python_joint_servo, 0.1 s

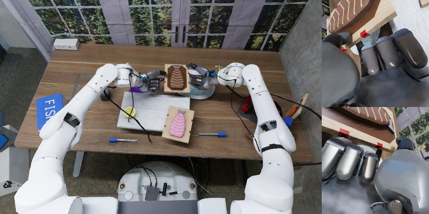R joints -12 -38 -32 -65 104 -57 -28, 695 -155 161, 47 88 -5, 12 0 99, 39, tips -59 -135 237, -57 -185 237, -25 -143 134, -4 -144 128, 9 -151 122. L joints 5 25 51 -73 -99 51 36, 651 -52 159, 11 -99 -12, -4 12 -99, 8, tips -75 150 218, -74 165 219, -40 140 131, -21 144 128, -4 149 121. Camera -2 -2 986, 50 -2 -86, -1 -100 1
right.servo_j([-0.212, -0.661, -0.552, -1.143, 1.819, -0.993, -0.488])
right.gripper.move(0.039)
right.move_thumb(-0.059, -0.135, 0.237)
right.move_index(-0.057, -0.185, 0.237)
right.move_middle(-0.025, -0.143, 0.134)
right.move_ring(-0.004, -0.144, 0.128)
right.move_little(0.009, -0.151, 0.122)
left.servo_j([0.090, 0.441, 0.885, -1.269, -1.736, 0.892, 0.630])
left.gripper.move(0.008)
left.move_thumb(-0.075, 0.150, 0.218)
left.move_index(-0.074, 0.165, 0.219)
left.move_middle(-0.040, 0.140, 0.131)
left.move_ring(-0.021, 0.144, 0.128)
left.move_little(-0.004, 0.149, 0.121)

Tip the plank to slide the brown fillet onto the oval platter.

right.servo_j([-0.218, -0.664, -0.552, -1.146, 1.812, -0.984, -0.468])
right.gripper.move(0.037)
right.move_index(-0.057, -0.185, 0.236)
left.gripper.move(0.000)
left.move_thumb(-0.076, 0.150, 0.218)
left.move_index(-0.075, 0.165, 0.219)
